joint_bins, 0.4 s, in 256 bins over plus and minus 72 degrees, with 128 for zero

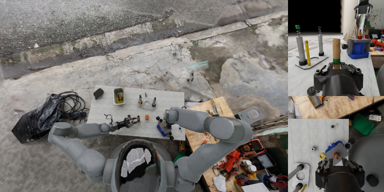R joints -93 -69 47 127 -98 24 23, 317 -176 407, 0 1 -100, -100 -1 0, 31. L joints 2 -31 91 -96 -52 -40 3, 374 54 285, 41 -89 -21, -91 -42 1, 25. Camera 61 -6 1553, 39 2 -92, 8 -100 1

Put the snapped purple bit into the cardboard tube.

127 128 128 128 128 128 127 67 128 128 128 128 128 128 128 0
